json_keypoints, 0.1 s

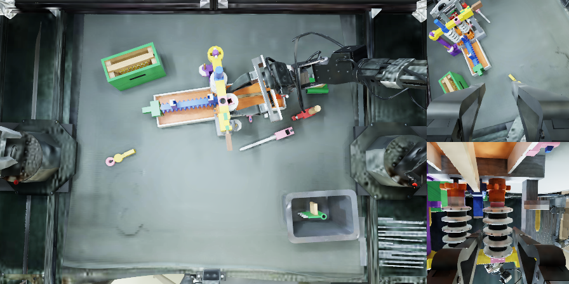R 132 -41 109, -29 93 -22, -96 -30 0, 41. L 11 309 320, 0 -68 -73, -92 28 -27, 32. Camera -5 -7 717, 7 1 -100, 1 -100 0
{"right": {"points": [166.0, -152.7, 136.3, 160.6, -32.0, 109.4, 102.4, -50.0, 109.4]}, "left": {"points": [11.2, 390.4, 407.9, -12.5, 315.9, 313.3, 35.0, 301.2, 327.0]}}

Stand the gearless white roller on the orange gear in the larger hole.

{"right": {"points": [166.1, -152.3, 136.3, 141.1, -37.6, 109.4, 122.0, -43.5, 109.4]}, "left": {"points": [11.2, 390.5, 407.9, -12.7, 316.0, 313.3, 35.2, 301.2, 327.1]}}
